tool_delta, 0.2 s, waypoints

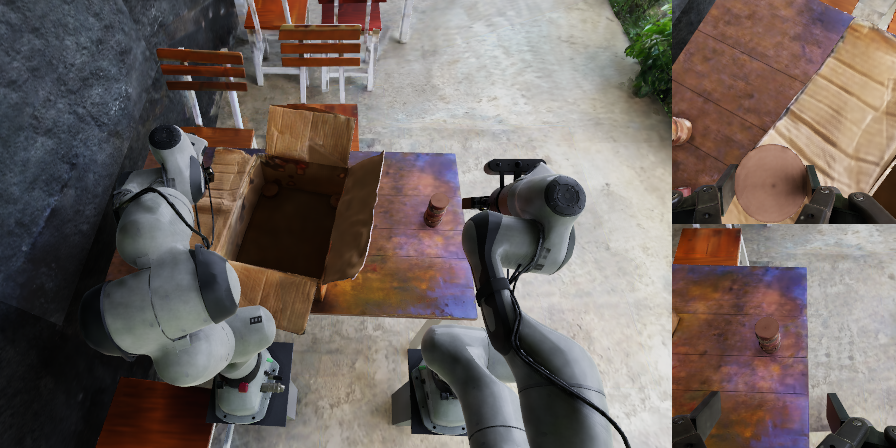R 383 843 527, 3 87 50, 100 -3 -2, 87. L -425 983 668, -15 95 26, 90 2 44, 60. Camera 1242, 0 87 49, 100 0 0

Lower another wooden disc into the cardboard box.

L479540484497499504480
